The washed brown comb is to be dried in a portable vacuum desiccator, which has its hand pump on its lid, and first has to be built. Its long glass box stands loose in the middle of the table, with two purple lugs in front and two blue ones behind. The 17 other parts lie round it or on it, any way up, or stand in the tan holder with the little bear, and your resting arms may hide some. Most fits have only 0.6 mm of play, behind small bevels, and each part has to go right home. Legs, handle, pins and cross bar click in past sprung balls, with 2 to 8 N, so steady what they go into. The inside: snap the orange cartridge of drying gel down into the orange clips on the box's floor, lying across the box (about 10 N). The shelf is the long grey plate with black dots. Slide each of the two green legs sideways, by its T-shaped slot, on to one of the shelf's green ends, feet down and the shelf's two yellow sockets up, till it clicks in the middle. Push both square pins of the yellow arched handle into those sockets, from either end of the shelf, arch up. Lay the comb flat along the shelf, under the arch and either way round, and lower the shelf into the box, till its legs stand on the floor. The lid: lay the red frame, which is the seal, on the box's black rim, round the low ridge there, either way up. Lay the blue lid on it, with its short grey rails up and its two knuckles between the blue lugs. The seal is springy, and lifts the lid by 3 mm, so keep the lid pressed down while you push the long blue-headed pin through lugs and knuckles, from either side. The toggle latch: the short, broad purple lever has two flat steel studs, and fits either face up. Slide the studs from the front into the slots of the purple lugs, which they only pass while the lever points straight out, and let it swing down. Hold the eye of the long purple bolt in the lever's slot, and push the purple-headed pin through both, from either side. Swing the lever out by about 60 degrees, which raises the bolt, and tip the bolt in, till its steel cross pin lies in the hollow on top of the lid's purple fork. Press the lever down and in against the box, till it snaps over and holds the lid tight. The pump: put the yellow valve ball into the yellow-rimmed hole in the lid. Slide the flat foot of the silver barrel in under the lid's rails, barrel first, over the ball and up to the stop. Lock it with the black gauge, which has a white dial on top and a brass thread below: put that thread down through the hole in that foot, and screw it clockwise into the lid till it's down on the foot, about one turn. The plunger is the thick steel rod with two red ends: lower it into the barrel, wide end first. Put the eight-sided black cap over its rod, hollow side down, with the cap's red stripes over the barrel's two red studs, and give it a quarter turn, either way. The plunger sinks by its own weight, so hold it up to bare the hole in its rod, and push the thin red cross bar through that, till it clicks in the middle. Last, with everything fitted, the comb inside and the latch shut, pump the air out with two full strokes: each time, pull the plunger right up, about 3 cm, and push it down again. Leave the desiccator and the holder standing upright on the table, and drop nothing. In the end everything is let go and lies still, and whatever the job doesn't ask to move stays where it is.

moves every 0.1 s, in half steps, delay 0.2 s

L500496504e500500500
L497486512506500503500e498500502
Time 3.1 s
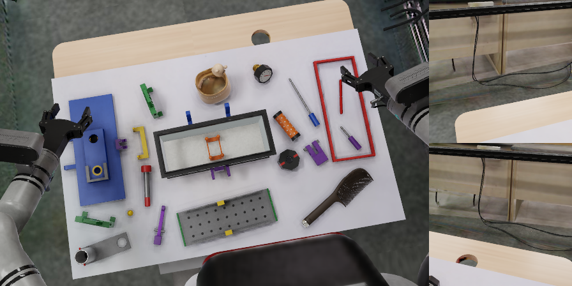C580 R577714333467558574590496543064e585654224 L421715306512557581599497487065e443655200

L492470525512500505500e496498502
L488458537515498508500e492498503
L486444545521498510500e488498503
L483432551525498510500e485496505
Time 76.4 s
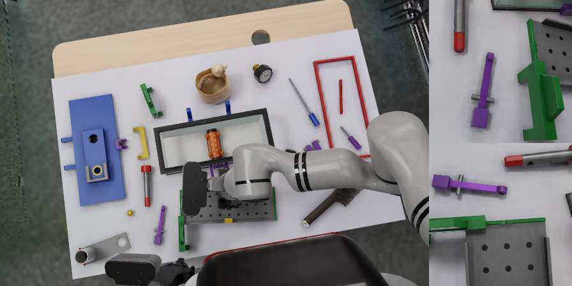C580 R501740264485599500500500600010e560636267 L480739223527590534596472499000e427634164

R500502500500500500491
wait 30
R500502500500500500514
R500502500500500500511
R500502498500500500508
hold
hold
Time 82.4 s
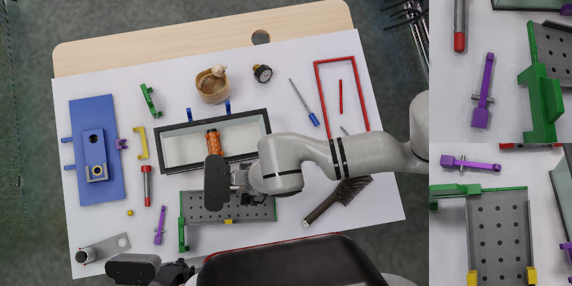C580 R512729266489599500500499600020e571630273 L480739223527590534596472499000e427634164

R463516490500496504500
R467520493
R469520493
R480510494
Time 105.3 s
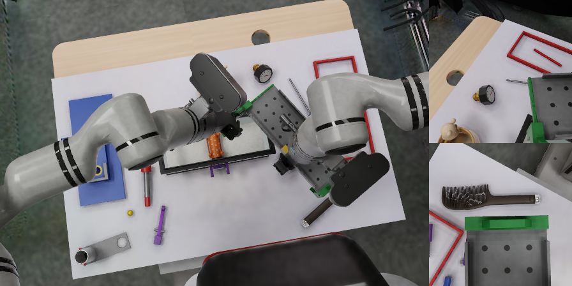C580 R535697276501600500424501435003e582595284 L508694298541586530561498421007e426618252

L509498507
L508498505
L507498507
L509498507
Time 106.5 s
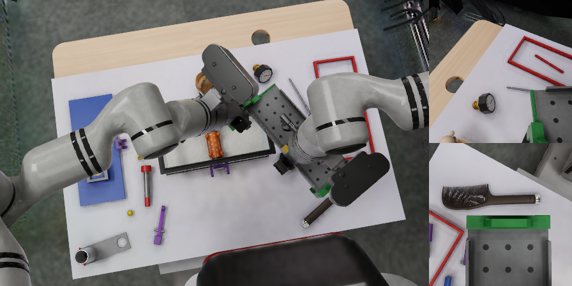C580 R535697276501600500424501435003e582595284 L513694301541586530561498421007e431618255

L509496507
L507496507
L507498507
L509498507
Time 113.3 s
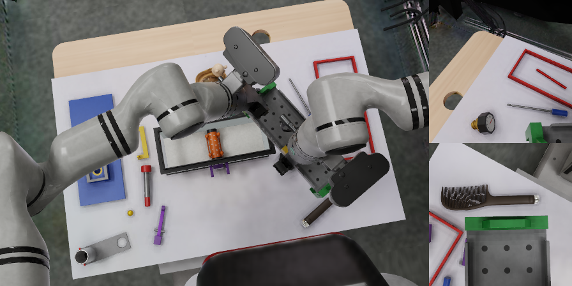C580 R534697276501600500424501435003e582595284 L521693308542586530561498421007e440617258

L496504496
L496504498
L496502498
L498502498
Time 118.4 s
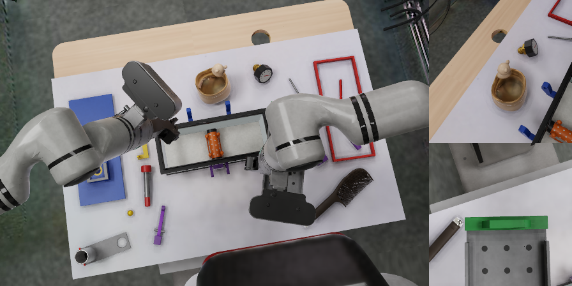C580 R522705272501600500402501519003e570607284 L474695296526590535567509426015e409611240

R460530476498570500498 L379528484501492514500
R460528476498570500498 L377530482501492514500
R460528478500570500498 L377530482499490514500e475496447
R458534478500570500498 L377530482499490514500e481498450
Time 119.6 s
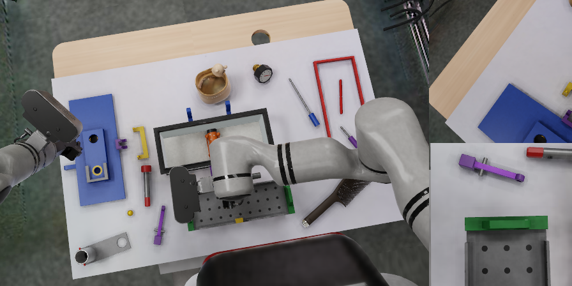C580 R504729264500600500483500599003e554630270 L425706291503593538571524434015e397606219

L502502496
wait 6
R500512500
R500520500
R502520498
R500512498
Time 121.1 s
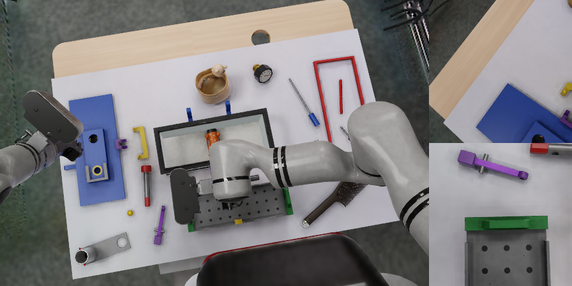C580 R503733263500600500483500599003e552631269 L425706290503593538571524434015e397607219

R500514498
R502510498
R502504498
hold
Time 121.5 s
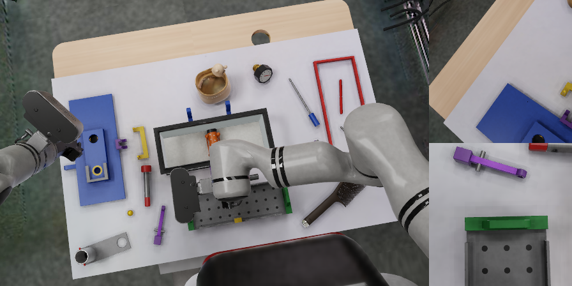C580 R503735264500600500483500599003e551631269 L425706290503593538571524434015e397607219

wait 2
R500504498
R500504500
R500506500
R500506498
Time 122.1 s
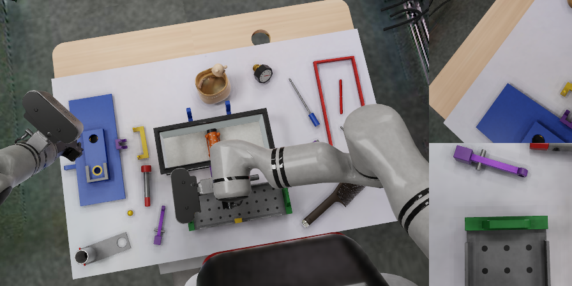C580 R504736264500600500483500599003e552631269 L425706290503593538571524434015e397607219

R500506498
R500500500
hold
R500498500
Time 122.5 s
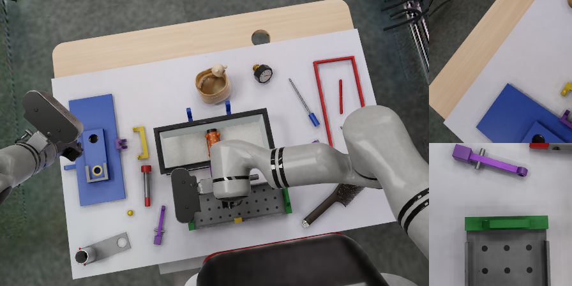C580 R504736264500600500483500599003e551632269 L425706290503593538571524434015e397607219

R500496500
hold
hold
hold
hold
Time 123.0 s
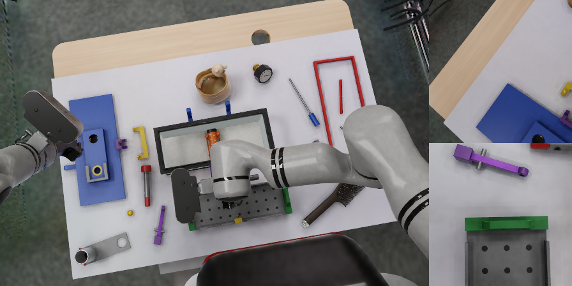C580 R504736264500600500483500599003e551632269 L425706290503593538571524434015e397607219

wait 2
R500498500500500500514
R500496500500500500508
R500496500500500500505
hold
R502472502
R502444502
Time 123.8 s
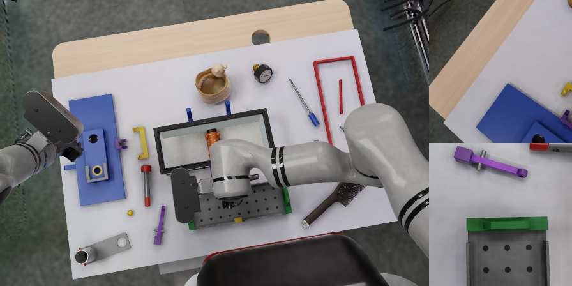C580 R504735264500600500483500599011e552631270 L425706290503593538571524434015e397607219

R502410504
R502388504
R505378509
R511378509
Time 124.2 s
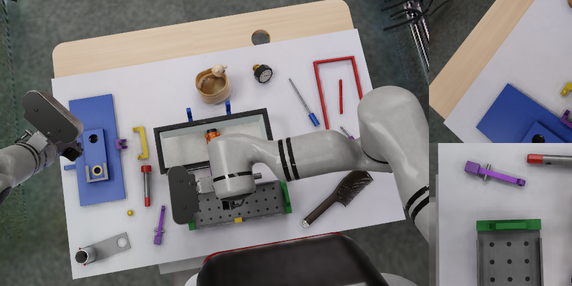C580 R503721263499600499483501599011e554625274 L425706290503593538571524434015e397607219

R549402509500488502521
R583424510499480506521
R617464513497478508513
R625490512497476510500
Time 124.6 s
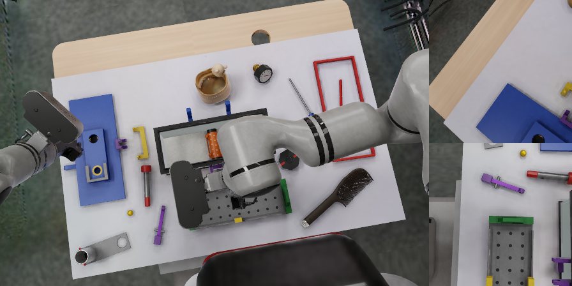C580 R509698263497600498476501597023e562614281 L425706290503593538571524434015e397607219

R636502511495478508500
R632502511495478510500
R634502509495480510500
R636502507495480508500
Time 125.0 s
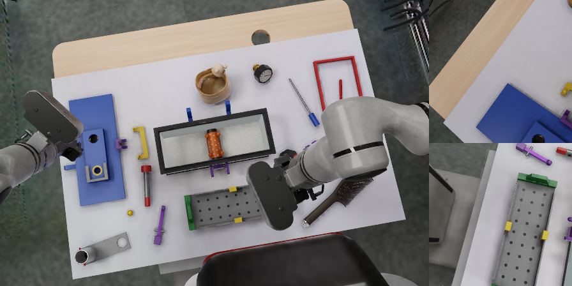C580 R534695264490599494455501589031e592608278 L425706290503593538571524434015e397607219

R636508507493480507500
R634512505493480507500
R604552504495490506500
R576592501496496502500
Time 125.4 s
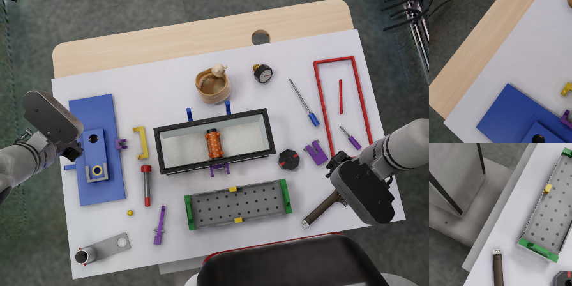C580 R560696266484598488436500577031e619599262 L425706290503593538571524434015e397607219

R533616495
R505624494
R491628493
R491628493
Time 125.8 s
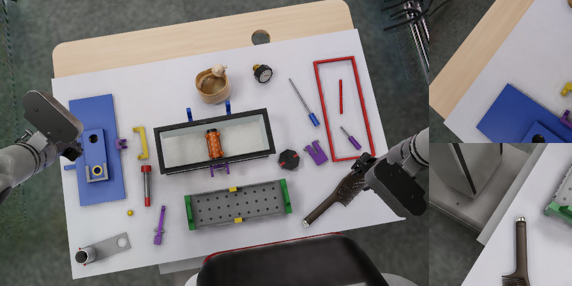C580 R574714267484598485433500574031e623605254 L425706290503593538571524434015e397607219

R491574491
R489522491e495524489
R496502498
R501502494
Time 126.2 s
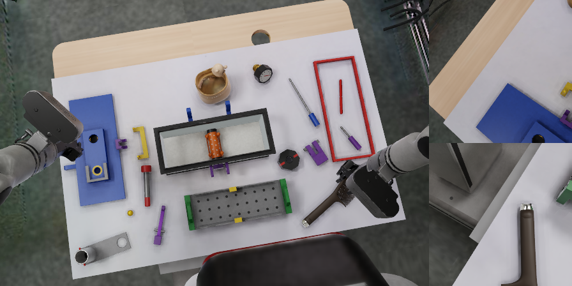C580 R573733267484597485433500574031e618620253 L425706290503593538571524434015e397607219

R500502496
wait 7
R484510476500500502500
R470518457498500504500
R466518453495500506500
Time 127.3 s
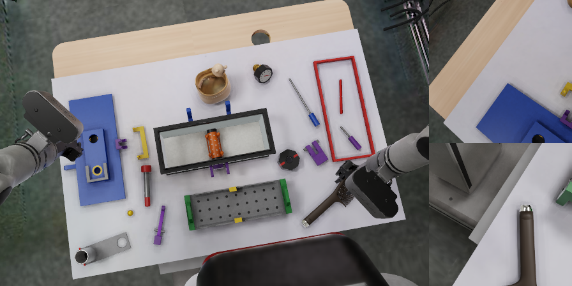C580 R572734266483597485433500574031e618621252 L425706290503593538571524434015e397607219

R475520471
R482522480
R485522485
R489518487498500502500
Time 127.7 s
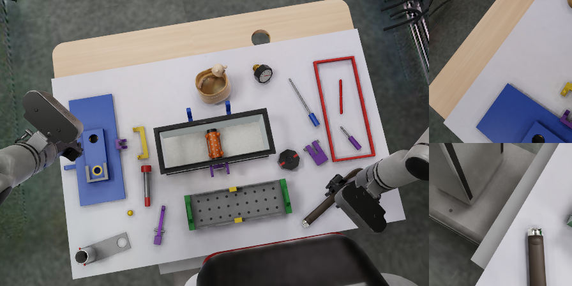C580 R567738259481597484433500575031e617625250 L425706290503593538571524434015e397607219

R493510491
R494510495
R494512495
R496512496
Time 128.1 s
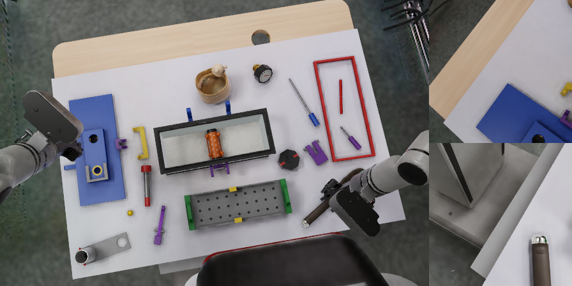C580 R565741257481597483433500575031e615628249 L425706290503593538571524434015e397607219

R496512498
R498506498
R496504498
R498508498
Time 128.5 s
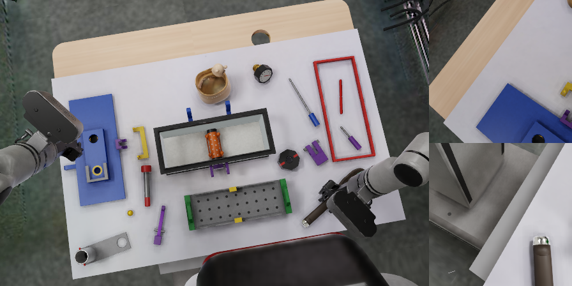C580 R565743256481597483433500575031e614629249 L425706290503593538571524434015e397607219

R498506498500500500494
R498502498500500500494
R498502500500500500471
R498502498500500502474
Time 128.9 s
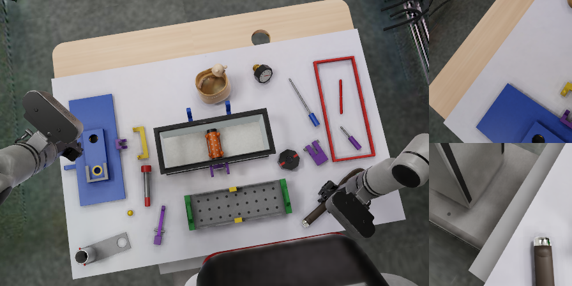C580 R564744256481597483433500575028e614630249 L425706290503593538571524434015e397607219

R498500498500500502482
R500500500500500500482
R500500500500500500482
R498502498
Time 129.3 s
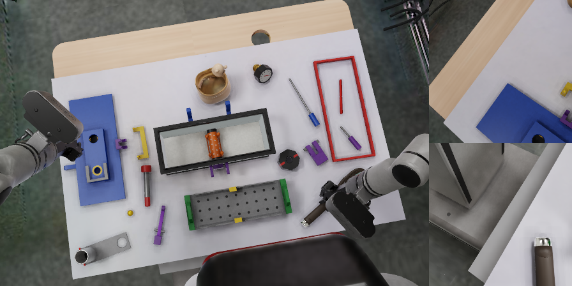C580 R564745256480596483433500574019e614630248 L425706290503593538571524434015e397607219

R498502500
R500500500
R500468498
R498434498
R502400504
R503378506502500498490
R463398508502512498490
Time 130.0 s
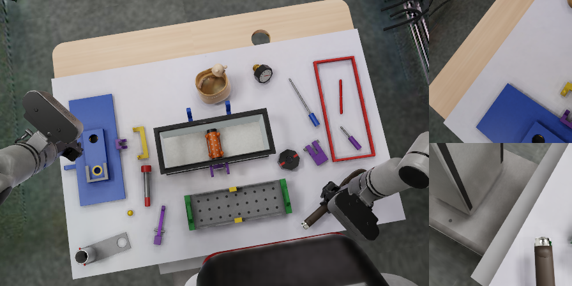C580 R563735255479596482434500575019e617625249 L425706290503593538571524434015e397607219

R423426505502522498490
R383460505502524502490
R369488503502526502490
R359498500502528502490
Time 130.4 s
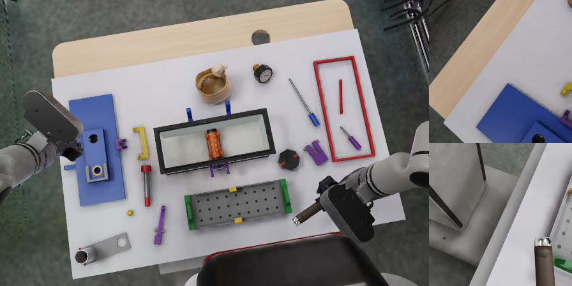C580 R552717256479597486445500584019e617620254 L425706290503593538571524434015e397607219

R356496498502528504490
R358496498502528504490
R358498498500528504490
R382532497500520502490
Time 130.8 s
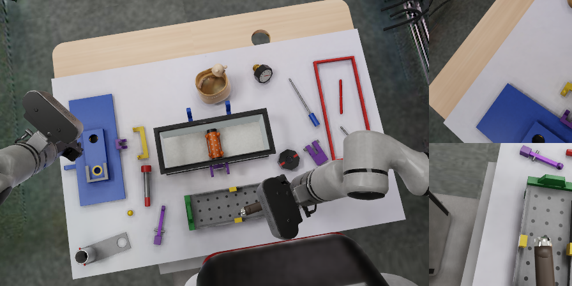C580 R526716257476597492468500595019e598634260 L425706290503593538571524434015e397607219

R408566495500516502490
R455544492500508502490
R481508492
hold
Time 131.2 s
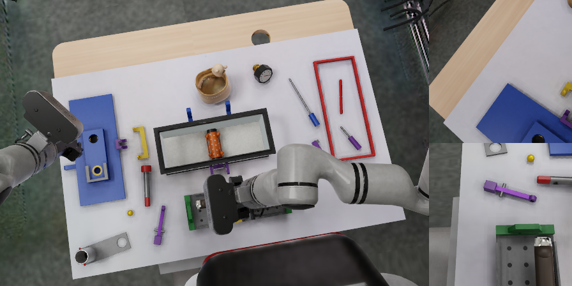C580 R505724257474597496483499598019e579643259 L425706290503593538571524434015e397607219

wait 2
R500514500
R500524500
R500524500
R498512500e497492512
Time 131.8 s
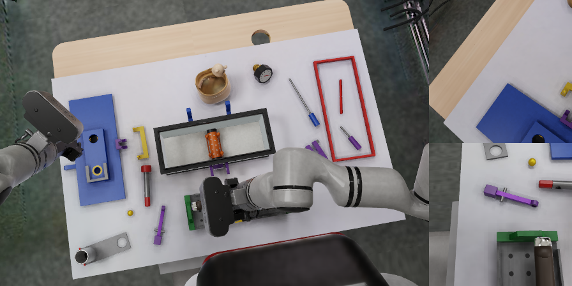C580 R504727257473596496483499598019e578644258 L425706290503593538571524434015e397607219

R498510498e496490516
R500510504
R502512504
R502512502
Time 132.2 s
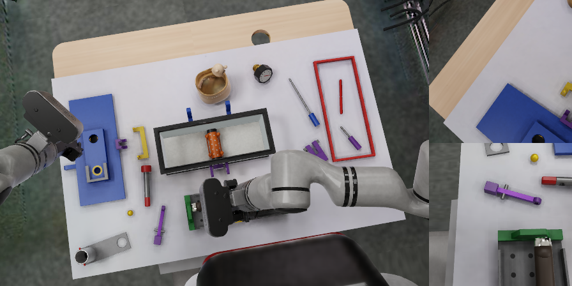C580 R503730257473596496483499599019e578644259 L425706290503593538571524434015e397607219

R500512498
R500512498
R498508500e495490514
Re494490516
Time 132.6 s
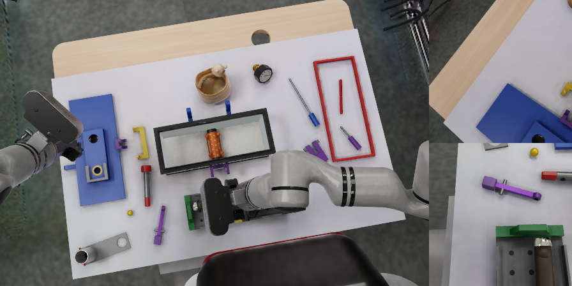C580 R504732257473596496483499599019e578644259 L425706290503593538571524434015e397607219

R500498504
hold
hold
hold
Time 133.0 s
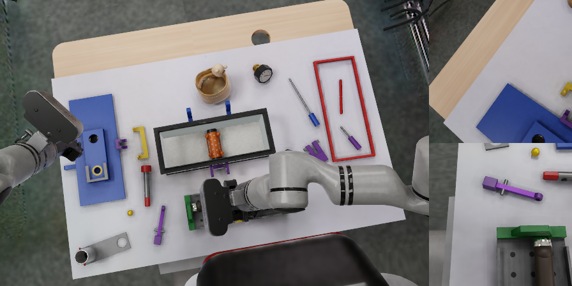C580 R503733257473596496483499599019e577643260 L425706290503593538571524434015e397607219

hold
R502502502
R502504500
R500506500
R500506500
R500504500e495492512
R498504498e495490514
R500504504
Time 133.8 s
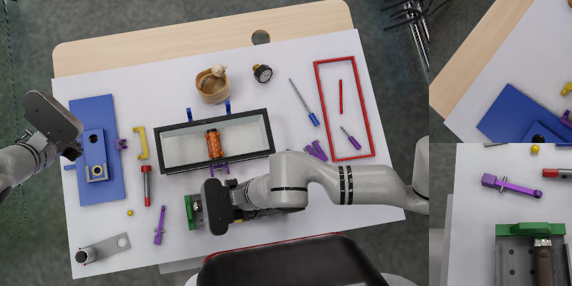C580 R504734257473596496483499599019e577643260 L425706290503593538571524434015e397607219

R500506502
R500506500
R500500500
hold
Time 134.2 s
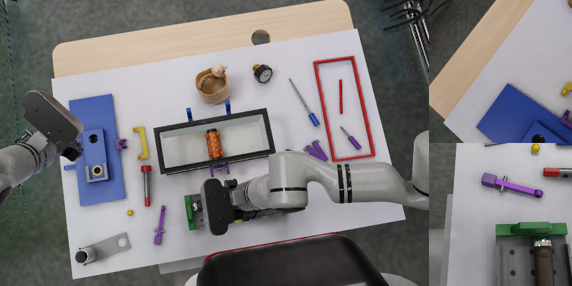C580 R504735257473596496483499599019e577642262 L425706290503593538571524434015e397607219

R500498500
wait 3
R500498500500500500514 L525536488485522507508
R500498500500500500506 L549570475471546513508
L569582471467552513506
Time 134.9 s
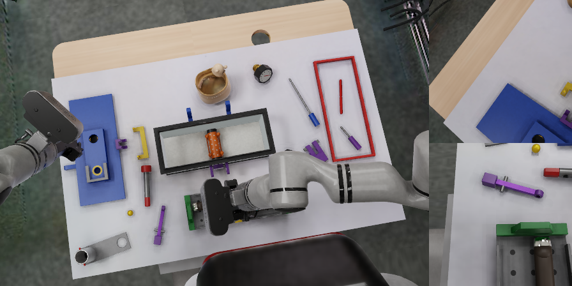C580 R504735257473596496483499598019e577642262 L425708290503593536569524431016e398607221

L569580473467550513500
R506480503 L571582469465552513500
R512462503 L573582471467552513500
R514456505 L550548481481528506500
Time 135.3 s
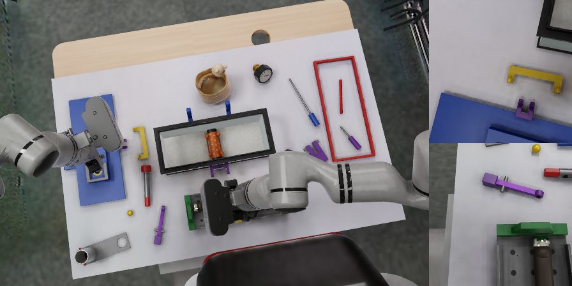C580 R504734257473596496483499598024e577641262 L435725283500599511536510407023e408614237

R516456504e516476524 L527514493494508499500
R510474503e508482517
R506494505
L504500498
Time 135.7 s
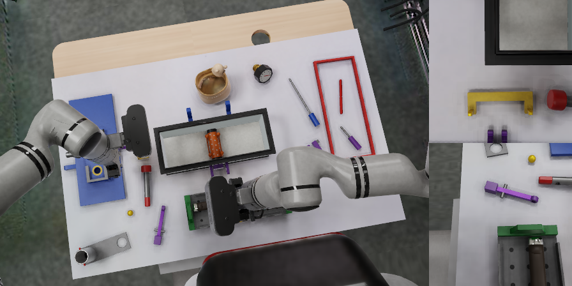C580 R506725257473596496483499599024e580638265 L443733280497600500518500402023e419620246

hold
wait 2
L527514509500498498500
L547526517500498496500
L551524517
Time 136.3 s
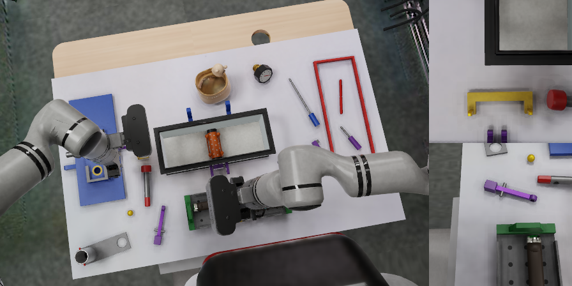C580 R506725257473596496483499598024e580637266 L443733281497600499519500402023e420621246

L535526511500500496500
L523528508
L516526504
L516520504
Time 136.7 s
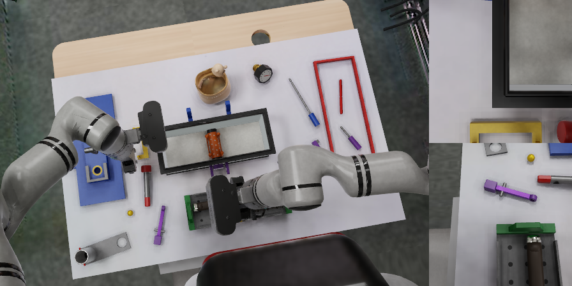C580 R506725257473596496483499598024e580637266 L450739283499600500519500402023e427625248

L510518503
L506516503
L502512500
L502510500
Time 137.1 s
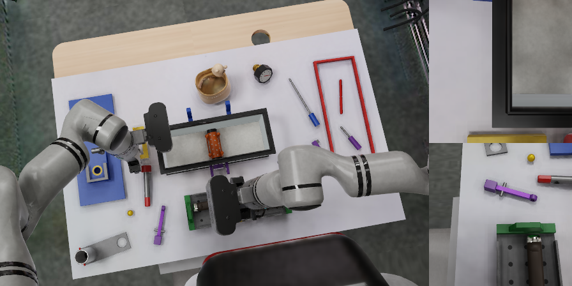C580 R507725257473596496483499598024e580637266 L452743284499600500519500402023e431628248

L502510500
L502510500
L502508500500500498494
L502504500500500498494
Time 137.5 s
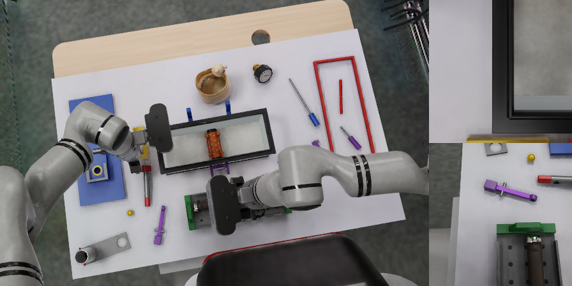C580 R507725257473596496483499598024e580637266 L452745284499600500519500402023e433630248

L502504500500498498479
L500504500500498498482
L500502500500500500492
L500502500500500500492
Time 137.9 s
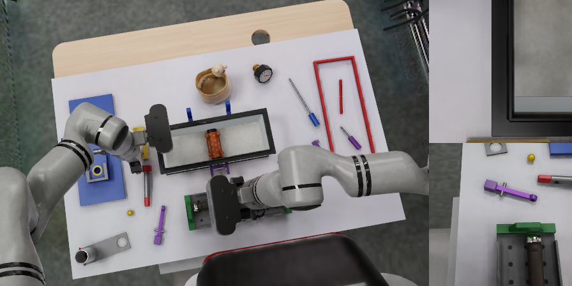C580 R507725257473596496483499598024e580637266 L453746284500600500519499402009e433630248

L500502500500500500492
hold
hold
hold
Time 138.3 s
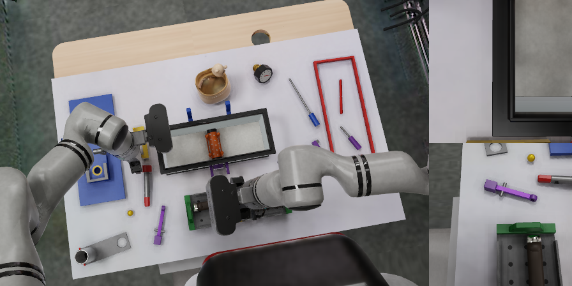C580 R507725257473596496483499598024e582636266 L453746284501600499519499402009e432629248

R538488528504502500500 L500468500
R573478555506502503500 L500434500
R595476574508504501500 L487396505
R596474572508506501500 L487374505
R596474570508506501500 L523390488504502484492
R596476570508506501500 L560414464503502466492
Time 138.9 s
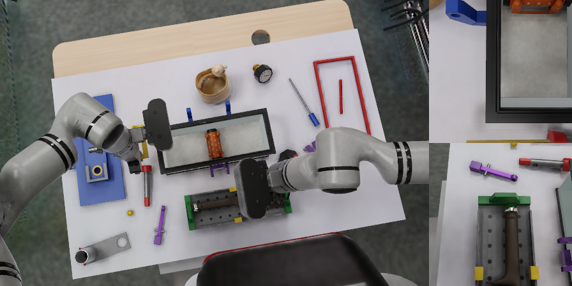C580 R520720268471596500483495598024e595630267 L454730282501600499519498402009e424622248

R596474570508506501500 L582458440502502456492
R596474570508506501500 L597486435503502450492
R596474570508506501500 L606500424501500448492
R596474568508506501500 L609498428501500448492e482566412
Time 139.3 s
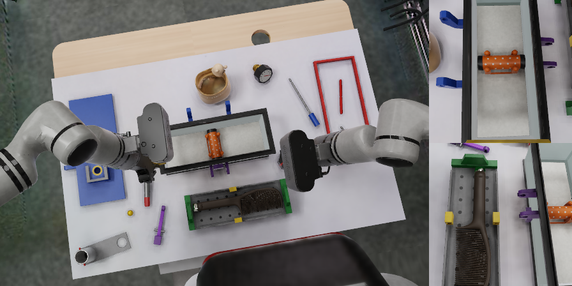C580 R538715282470595506484489598024e610618264 L470716274527596501514497401009e412616240

R594472567508508501500 L614498427501502446492e499576409
R594472567508508501500 L616498427499500446492
R524484506477536508500 L601524437498498454492
R453496441448566515500 L587548448498498460492
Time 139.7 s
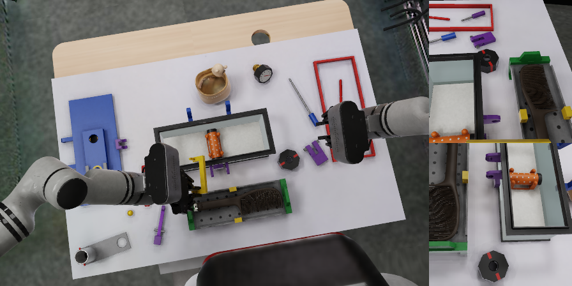C580 R557709296469594513486482597024e619607260 L493715259561579501508495400009e410629224

R410496415440568520500 L551532469496496476492
R414498415440568518500 L523504488495494491492
R414498415439566512495 L504498504
R414500413435564508495
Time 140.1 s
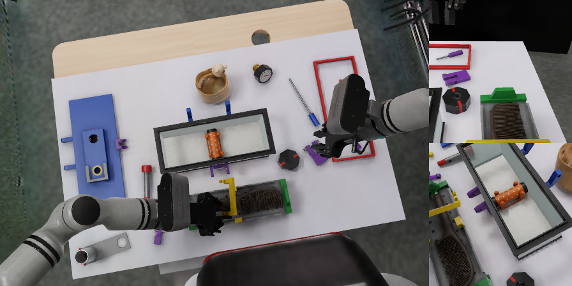C580 R549708285461592496531518593024e618608261 L506721250577563500506492400010e417641213

R414498413431562503500e467552509
R414498413430560499500e463556506
R412496413428558497500
R414496411428558497500
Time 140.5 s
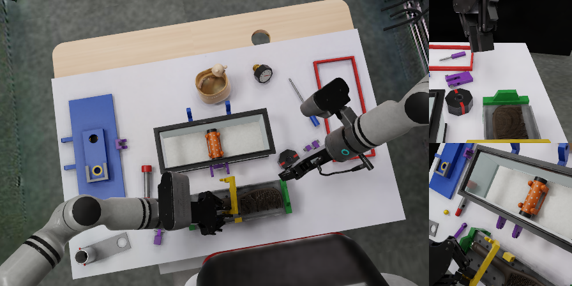C580 R532708268451583474568555548020e613617262 L507721250577563501507493401010e417641213

R449498447460532500500
R484500482490506501500
hold
hold
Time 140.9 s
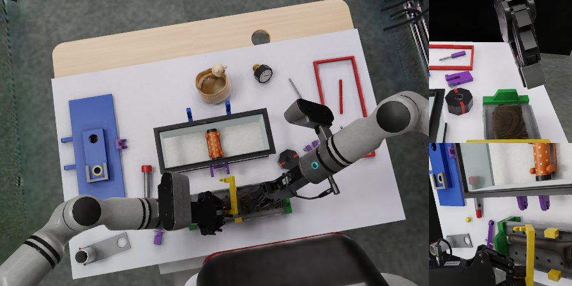C580 R519707255442572462577564502020e607625262 L507721250577563501507493401010e417641213

hold
hold
R480514516502502500500
R465526529
R461526528504502500500
